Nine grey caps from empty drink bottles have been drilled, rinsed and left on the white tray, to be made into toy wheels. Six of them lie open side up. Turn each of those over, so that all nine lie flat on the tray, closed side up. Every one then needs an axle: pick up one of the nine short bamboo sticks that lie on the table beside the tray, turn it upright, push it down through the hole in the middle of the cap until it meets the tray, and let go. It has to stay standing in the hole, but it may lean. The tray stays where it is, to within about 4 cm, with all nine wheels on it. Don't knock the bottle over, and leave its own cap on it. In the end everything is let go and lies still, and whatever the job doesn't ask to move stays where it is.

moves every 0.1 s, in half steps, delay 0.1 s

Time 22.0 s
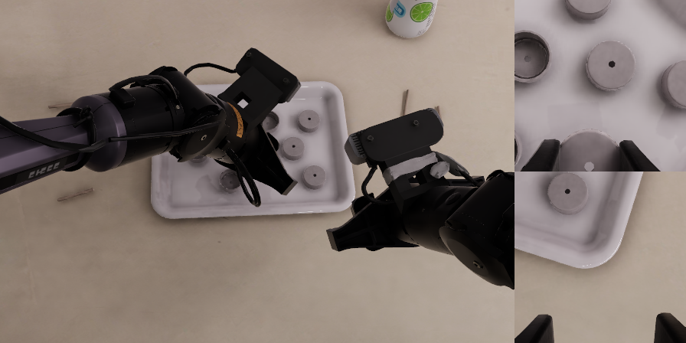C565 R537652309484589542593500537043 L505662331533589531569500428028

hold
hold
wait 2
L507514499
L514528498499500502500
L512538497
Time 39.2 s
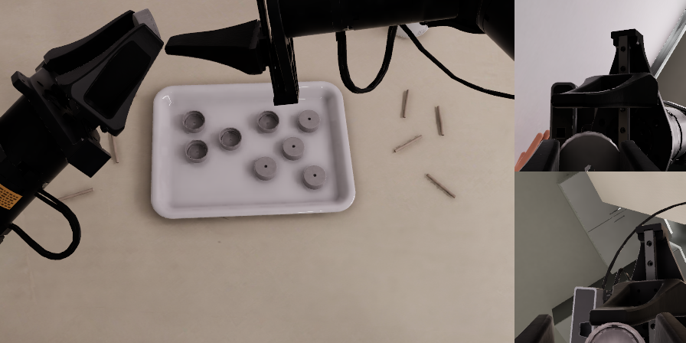C565 R484589321403526502522586454043 L482586316569464562542450424029

R533576524515504474500 L482542491490498511490
R532588522517504468500 L488558501482498518490
R526580519516504470500 L494558504482498518490
R529584518517502468500 L509560518480498524490
R533586518518502467500 L523560531478498527490
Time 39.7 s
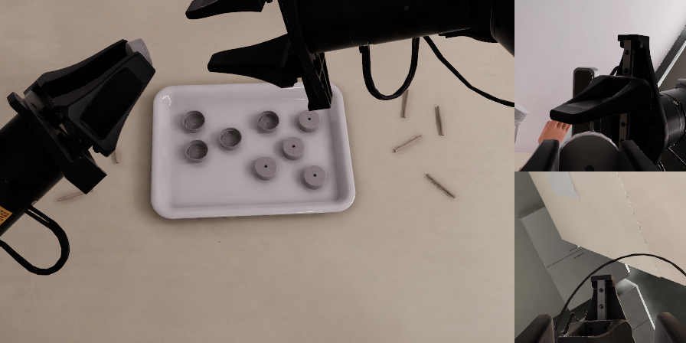C565 R490601325409540507534585461043 L480594316571475565548449428029

R531576515516500470500 L523550531482498524490
R535580515517500468500 L530554534481500526490
R541584515519498465500 L536558535479500530490
R534570512516498470500 L531548528483500525490
R540572513518496467500 L532554526482500529490
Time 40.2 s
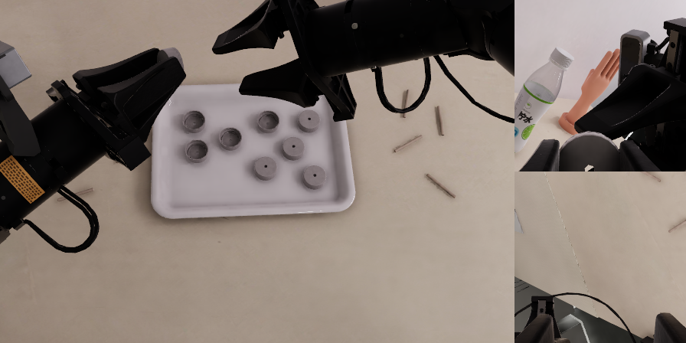C565 R497616328419557514552580471043 L486607324573501569559449438029

R547576514522494464500 L533560529481500531490
R538564509516496470500 L525546523486500524490
R544566510517494468500 L524552520484500528490
R550570511521492466500 L528560520482500533490
R559576511524488458500 L530570521477500538490
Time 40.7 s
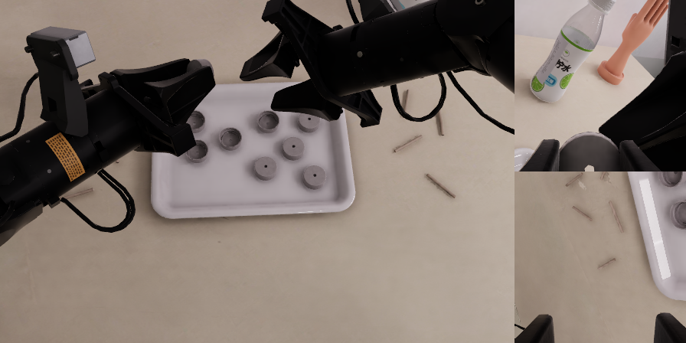C565 R504628330431570519567572482043 L492618329570523567569455443029

R564578511527486457500 L528576520476500542490
R565572511527484457500 L522578515476500542490
R565568511527482457500 L519576511477500542490
R564560511527480457500 L515574505477502542490
R565556509527478457500 L513572502479502543490
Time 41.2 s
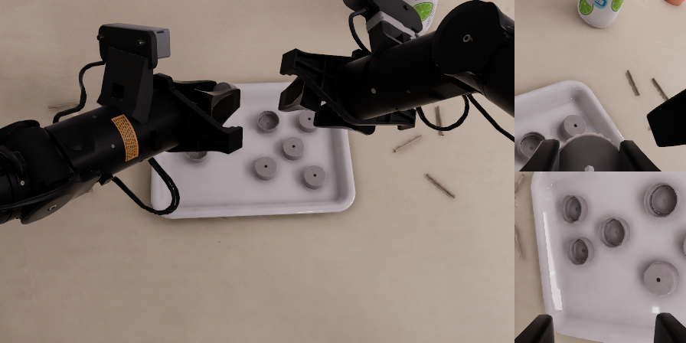C565 R517641331449582526585553501043 L496634331559553560580468450029

R563552508524476458500 L508568497478502541490
R561548507524474458500 L505566494479502543490
R558544508526472459500 L503562488479502543490
R556542507525472461500 L500560487479502543490
R555538506523470460500 L495560482479502543490
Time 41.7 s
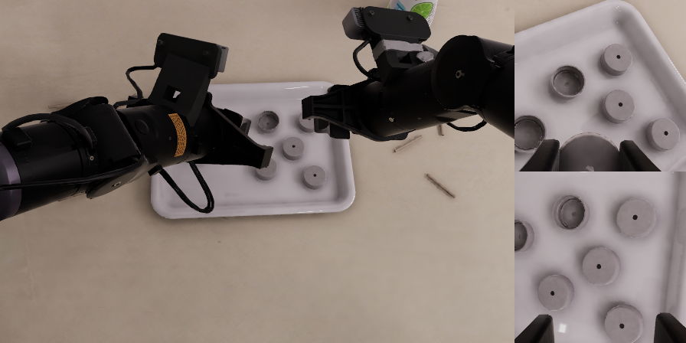C565 R527649333464588531593531520043 L498646330543575551586483452029

R552534507523468462500 L493560481481502544490
R541524506519472469500 L492558485486502533490
R531518504515478478500 L492550489491502523490
R521514501510484483500 L493540497496500513490
R517510502509488486500 L496530498498498508490
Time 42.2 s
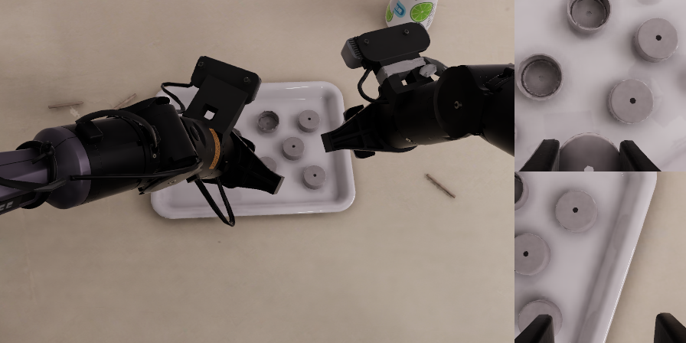C565 R535655334475590537592509539043 L496659326524588540587499451029

R514508502506490487500 L497524501499498506490
R511506501504492491500 L499516502
R507506499503492493500 L499514502
R507508499503494493500 L500512500
R510508498503492493500 L500514500
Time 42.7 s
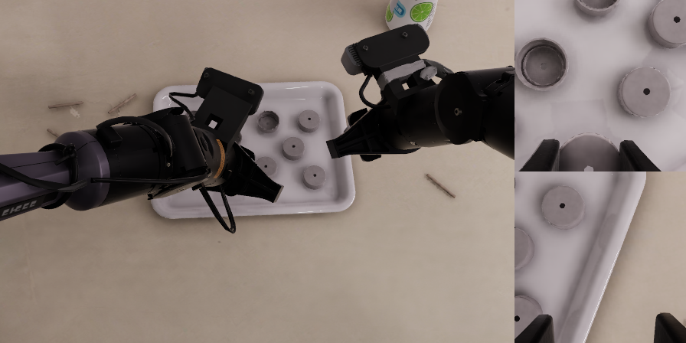C565 R537655334478590538591504542043 L496663326520589540588501452029

R510508498503492493500 L501518498
R508508497503492493500 L500518496
R507506499503494495500 L500514496
R507504499503496495500 L499508497
R505504498502496496500 L499504497
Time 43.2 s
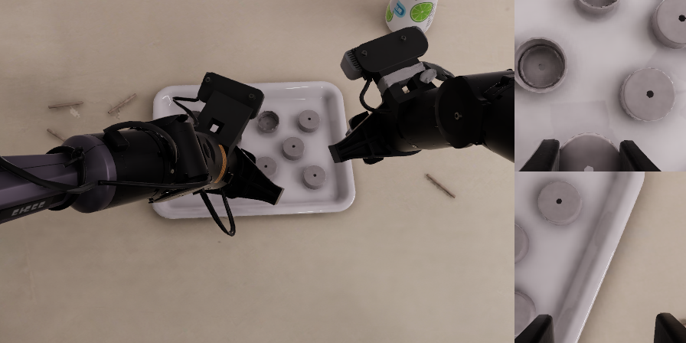C565 R537656334478590539589502545043 L496665327521589540588501452029

R504504500 L499504497
R504504500 L499504497
L499504497
L499502497
hold
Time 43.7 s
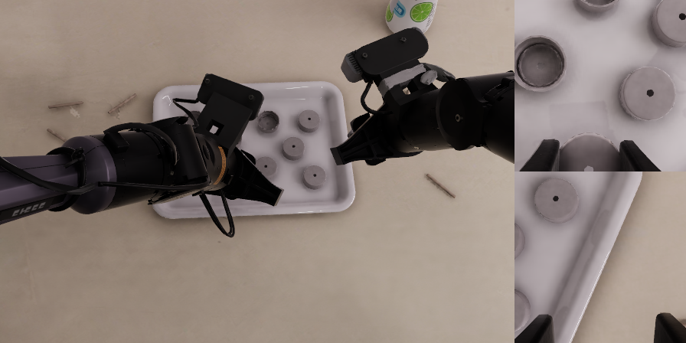C565 R538656334479590539589501546043 L496665326521589540588501452029

hold
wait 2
L500514500
L501528498498502499490
L501538498
L498538499
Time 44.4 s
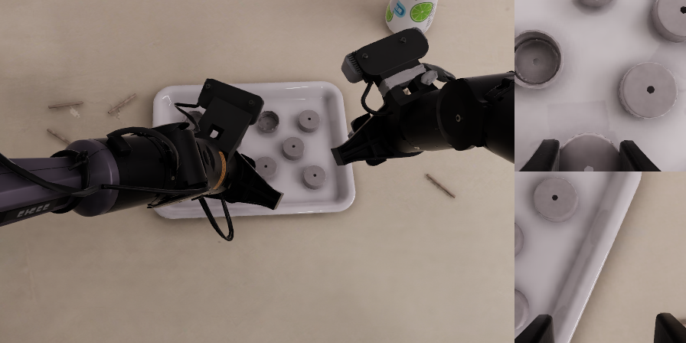C565 R538656334479590539589501546043 L496668326521589540587501451029

L496530503
L497522505
L497514505
L496508505
L496504505
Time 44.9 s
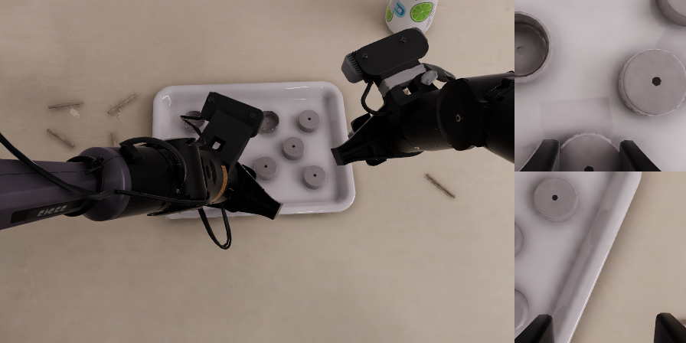C565 R538656334479590539589501546043 L497673326522589540587500450029

L494504504
L494504504499498502514
L494504504499498502508
L494504504
L496502503
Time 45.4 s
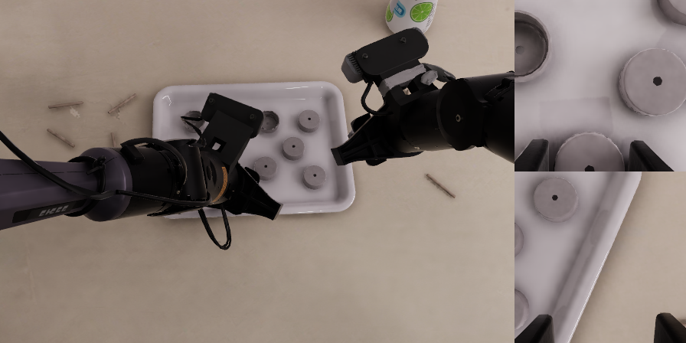C565 R538656334479590539589501546043 L496674325522589539587501450036

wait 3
L498484504
L497470505502498501500
L498440508504498497500
L503414512505498489500
L505420513505498489500
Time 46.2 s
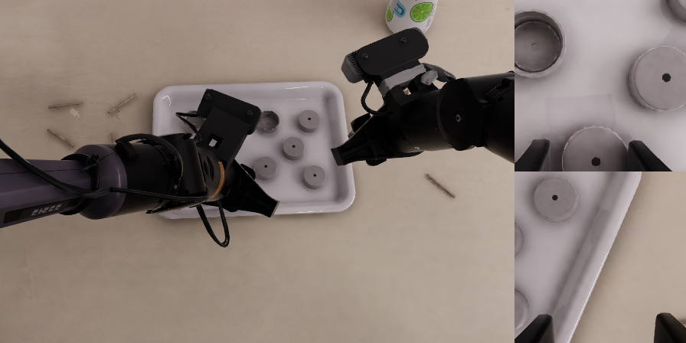C565 R538656334479590539589501546043 L495668326521589540587501451036

L500418518510496478500
L495416524515494469500
L495434520513496473500
L495440520515496469500
L493442519516496466500
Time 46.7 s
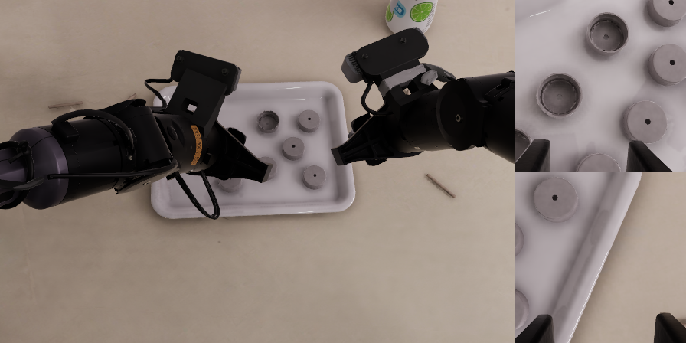C565 R538656334479590539589501546043 L494655331532582547589491455036

R482500509 L490432522519496460516
R465500518500496500500 L484422524523494458516
R441504531500494500500 L484424519522494459509
R423506536500490500500 L485428513523496462500
R425508531498492499500 L489436510520498467500
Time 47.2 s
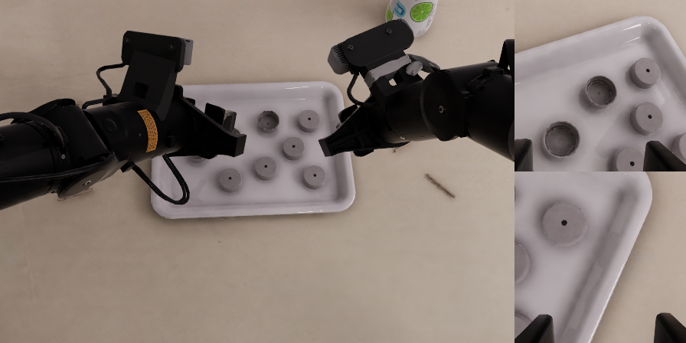C565 R532657339478589540588500548043 L490644335548566558587475457051

R423510525498492499500 L486438507519498469500
R420512524496492498500 L485436504518498471500
R415514524496492498500 L484436501518498471500
R421524517496492498500 L480432499521498470500
R435530511498494499500 L479432497521498470500
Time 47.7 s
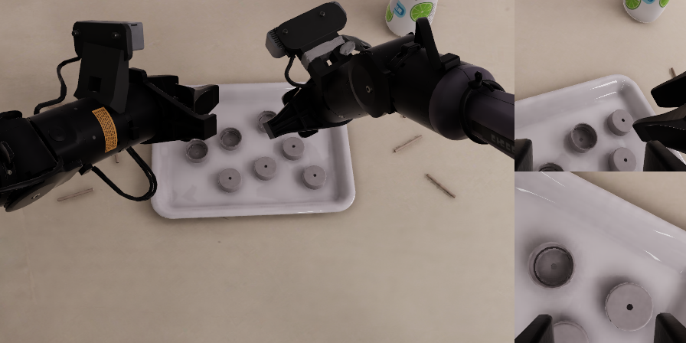C565 R516660345476589539585500553043 L486634336557549566582464456051

R448534506 L480436495520498472500
R467522504 L489452495515498478500
R478516505 L492458494515500483500
R487510505 L492460494514500485500
R487512505 L489460495513498486500
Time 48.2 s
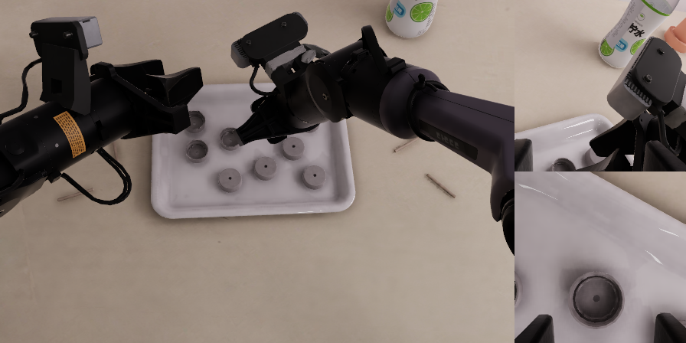C565 R510665346476590537584500555043 L483626335562535570578457454051

R489512504 L491462496511498487500
R490512502 L490466497511498487500
R491506500 L492474498509500491500
R492504498 L493474497509500491500
R492502498 L494472495509500491500
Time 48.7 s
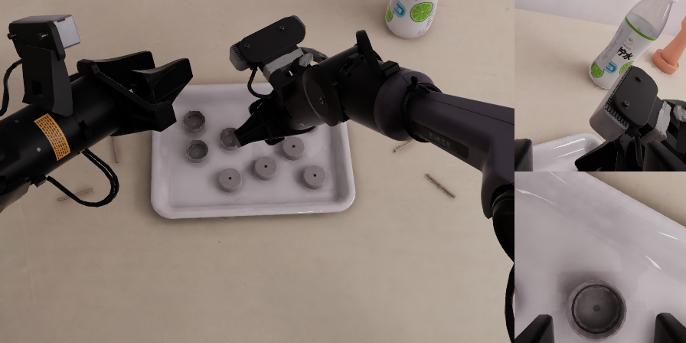C565 R510667346476590537584500555043 L481622335562530573576455453051

R493502497 L495470493510500489500
R493502497 L496474494509500491500
R493502497 L500480496505500494500
R495502497 L501484498504500495500
L501486498504500495500
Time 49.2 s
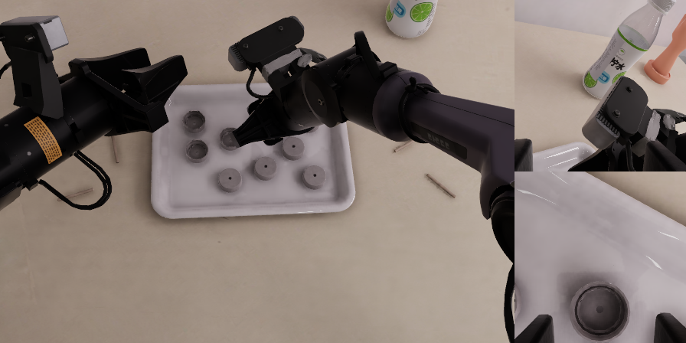C565 R509667346476590537584500555043 L480620334563526573575454452051

L501486498
L501486498
L500488500
L500492500
L500496500
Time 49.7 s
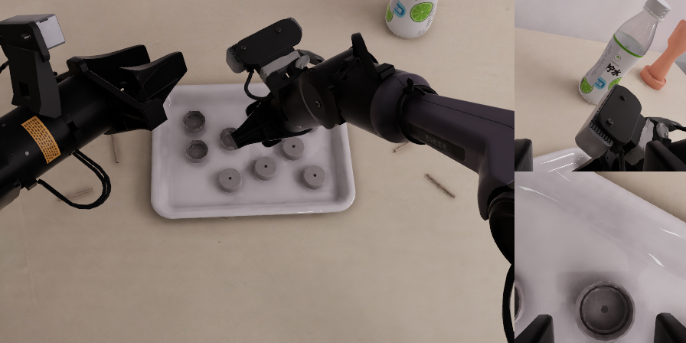C565 R509668346476590537584500555043 L481619334563523574574453451051

hold
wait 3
R497506512500498500500
R493512523
R494516522
R500516513
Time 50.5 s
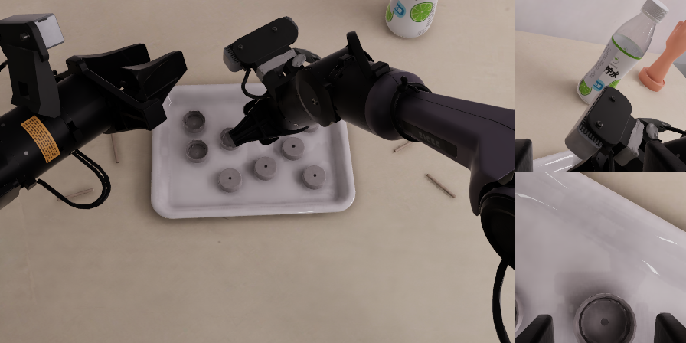C565 R508669348476590537583499556043 L481618334563523574574454451051

R502520505
R502524505
R503524504
R504522502
R504518500
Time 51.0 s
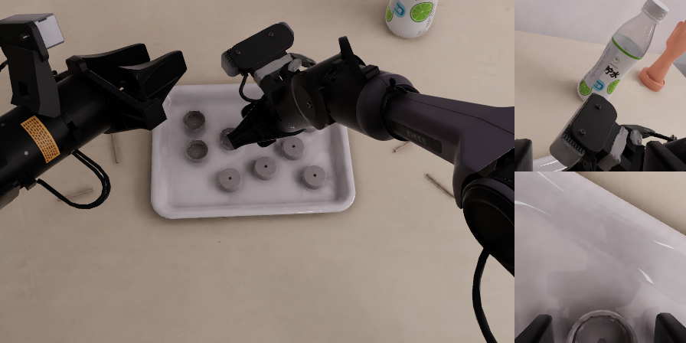C565 R507674349476589538583499556043 L481618334563523574574454451051

R505514498
R505510498
R505508498
R506508496
R506508496
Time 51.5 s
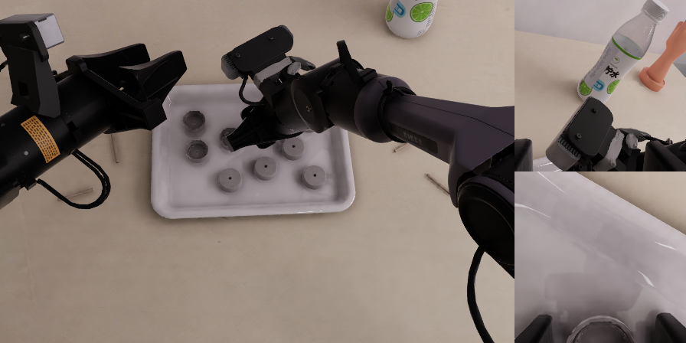C565 R507674349475589538583499556043 L481618334563523574574454451051

R506506496496502500478
R506508496496500500478
R506508496496500500487
R504506495496500498493
R504506495496502498493
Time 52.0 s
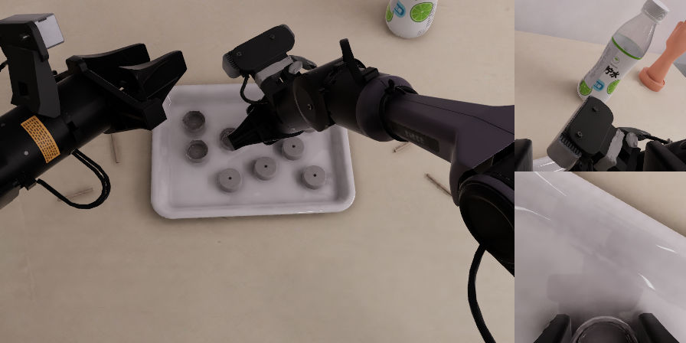C565 R507674349474589538583500556028 L481618334563523574574454451051

R504506495496502498493
R504490495
R504476497
R502448492494506504490
R500418491492510507490
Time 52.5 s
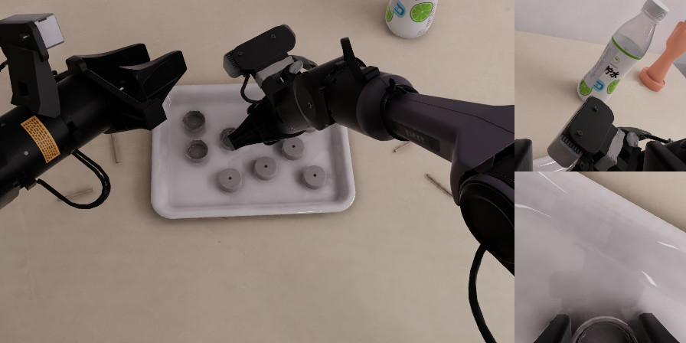C565 R508674348476590536583501555028 L481618334563523574574454451051

R496422500497510510504
R487420500496518518500
R485428495491524524490
R482432487484528530490
R478432485480530533504
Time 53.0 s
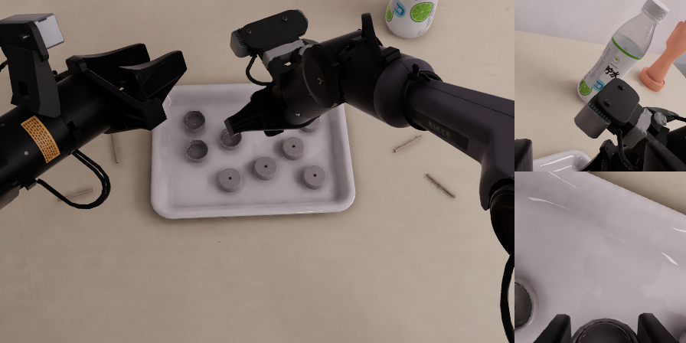C565 R508664344472592529589513544028 L481618334563523574574454451051

R475430483479528534500
R473428483481528535490
R471424482481528535490
R468422483481526535504
R467420480478524536500
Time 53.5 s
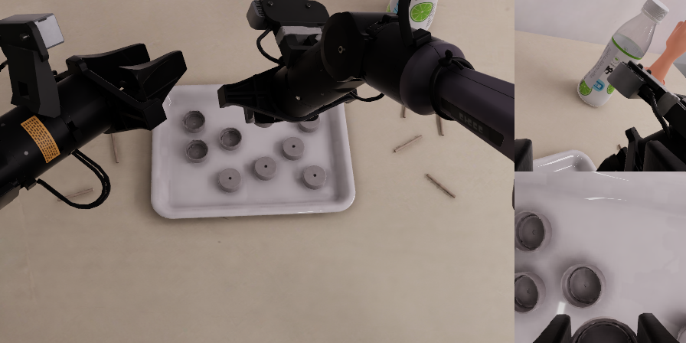C565 R503655339459589520591537520028 L481618334563523574574454451051

R466418479478522536490
R466412479479522539490
R466408479479520539504
R466404479478518541500 L497490492503502495500
R465402476478518541490 L497480483507502490500
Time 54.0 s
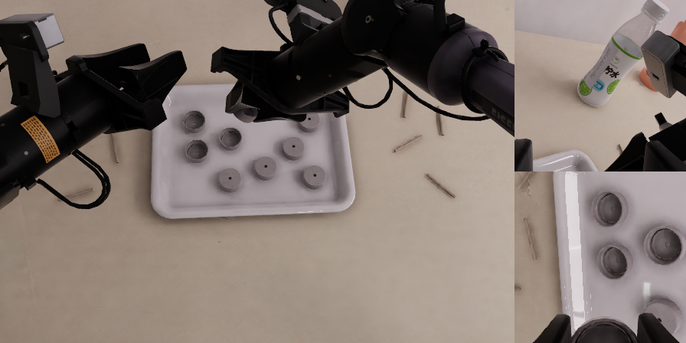C565 R497643334442581512581558497028 L480618334563523574574454451051

R465398476478516541490 L493464468513506482500
R465392476478514541504 L491450458518508476500
R467388476478512541500 L487440447522508468500
R468384474477510542490 L486436440524508467500
R473380474479508543490 L482436436525508466500
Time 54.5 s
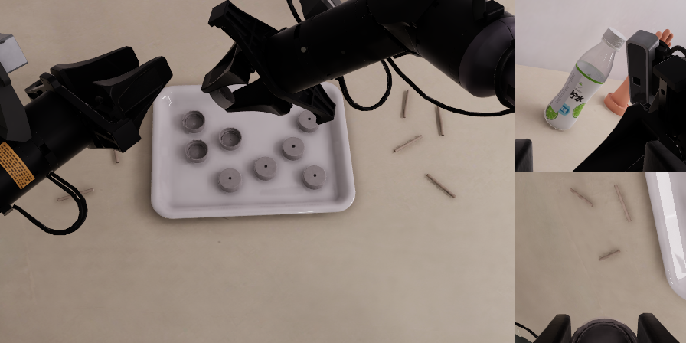C565 R491629330427568507565573478028 L479610327568506573565450443051

R474376472481508544504 L477436433525508466500
R478370472481506544500 L477434436525510466500
R480368468480504546490 L479434437525510466500
R485364466480500546490 L497434456524510469500
R488362465482498547504 L509434471521510475500
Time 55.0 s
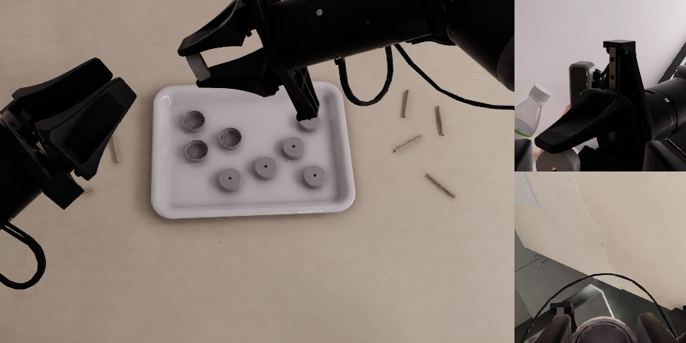C565 R486607325410543502539583459028 L475596313571474566548449429051

R486382464488498539500 L515448492515506483500
R485408466493496528490 L515466501510502489500
R483432470498496519490 L514478507505502494500
R483446470499494515504 L514484509
R484450473501496512500 L512486508
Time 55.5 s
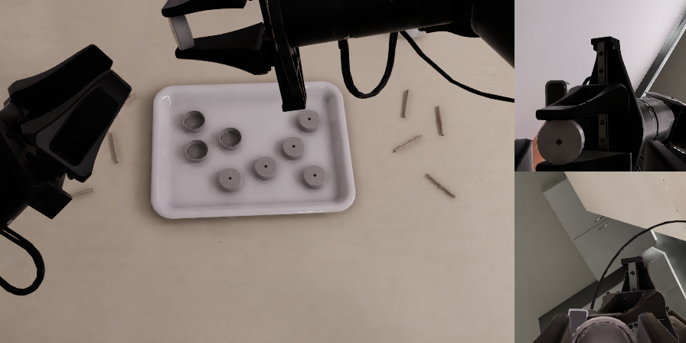C565 R483593321404528500524584452028 L477589311570464562542450424051

R487456476502496510490 L510490507
R487462476503496508490 L508494506
R486466478505496507504 L508496506
R483468476505496507500 L508498506
R483468476506496505490 L505498507
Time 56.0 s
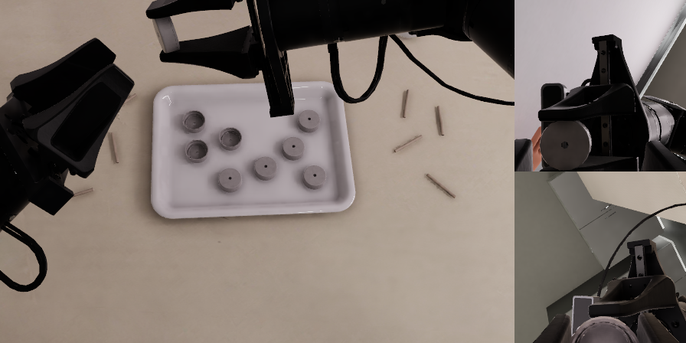C565 R481591319403525498523584451028 L477588311570463561541451423052

R485470480506496505490 L504500506
R491470487506498505504 L502502505
R494470490506500505500 L503502504
R497470492506500505490
R497472492506500505490
